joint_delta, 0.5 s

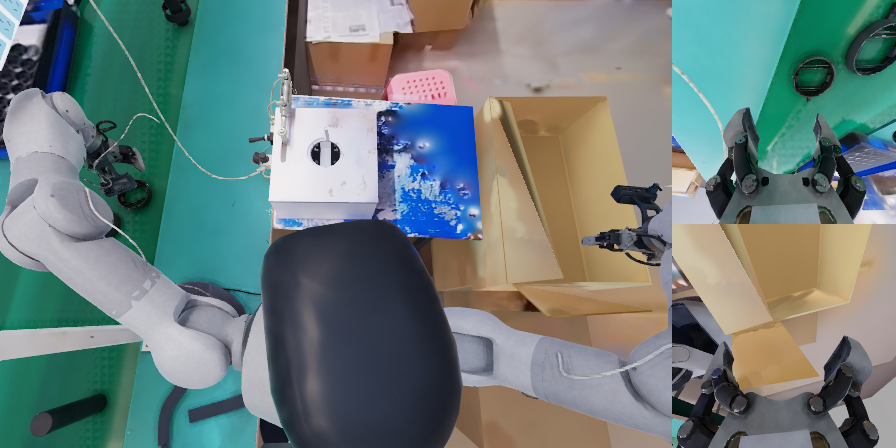R joints 102 -58 -137 -93 36 -21 61, 215 -656 225, 7 -20 -98, -17 -97 18, 125. L joints 138 50 -80 -57 108 8 68, 426 583 174, 1 0 -100, -43 90 0, 79. Camera 48 3 960, 28 0 -96, 1 -100 0

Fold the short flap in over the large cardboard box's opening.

R532466436547458391518501 L500500500500500500500502
